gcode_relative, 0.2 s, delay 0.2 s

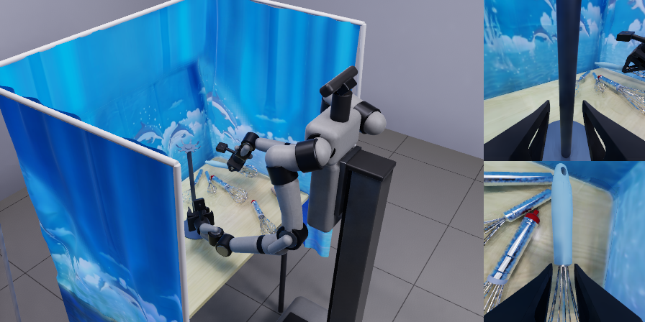R 553 -186 72, 52 -15 -84, 18 -95 27, 28. L 472 166 109, 83 -56 -1, -56 -83 4, 42. Camera -577 1290 1378, 49 -67 -56, -81 -59 0

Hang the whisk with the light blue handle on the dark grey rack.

T1 G91 G1 X-5.0 Y1.3 Z2.5 A0.1 B0.2 C0.0 S0.0
T2 G91 G1 X0.0 Y0.0 Z0.0 A0.0 B0.0 C0.0 S41.3
